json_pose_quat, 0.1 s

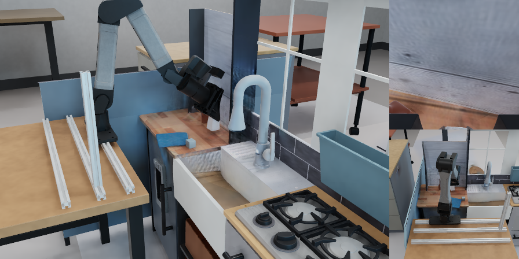R 388 -53 53, 80 14 -58, 17 -99 -1, 26. Camera -195 -1178 534, 38 84 -38, 91 -41 0
{"arm": {"position": [0.388, -0.053, 0.053], "rotation": [0.042, -0.887, -0.075, -0.454], "gripper": 0.026}}

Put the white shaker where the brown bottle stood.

{"arm": {"position": [0.389, -0.054, 0.040], "rotation": [0.041, -0.885, -0.075, -0.458], "gripper": 0.000}}
